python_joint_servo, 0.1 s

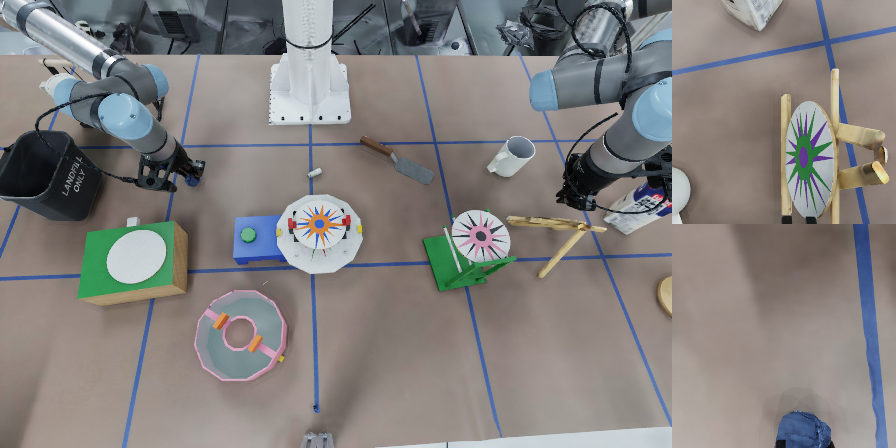R joints 35 -83 107 -79 124 73, 332 -338 42, -21 4 -98, -19 -98 0, 28. L joints -66 -103 -106 -74 -123 -107, 525 563 204, -7 20 -98, 98 -17 -10, 12. Camera 852 -1 823, -41 6 -91, 6 100 4
right.servo_j([0.603, -1.447, 1.872, -1.383, 2.172, 1.270])
right.gripper.move(0.028)
left.servo_j([-1.144, -1.802, -1.846, -1.286, -2.143, -1.876])
left.gripper.move(0.012)

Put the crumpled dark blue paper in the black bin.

right.servo_j([0.608, -1.447, 1.887, -1.399, 2.175, 1.266])
right.gripper.move(0.000)
left.gripper.move(0.013)
